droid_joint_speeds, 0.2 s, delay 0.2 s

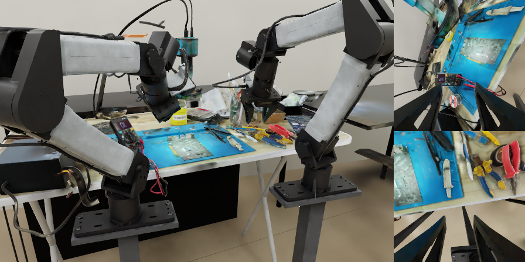R joints 18 69 53 -59 6 20, 235 -174 121, 29 -2 -96, -6 -100 1, 50. L joints -41 43 37 -36 -22 37, 229 117 175, 76 -16 -63, -62 -45 -64, 59. Camera -534 215 390, 91 -24 -34, -26 -97 0

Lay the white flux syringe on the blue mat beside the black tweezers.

[-0.01, 0.00, 0.00, 0.00, 0.00, -0.01, 0.49, 0.00, 0.00, 0.00, 0.00, 0.00, 0.00, 0.39]
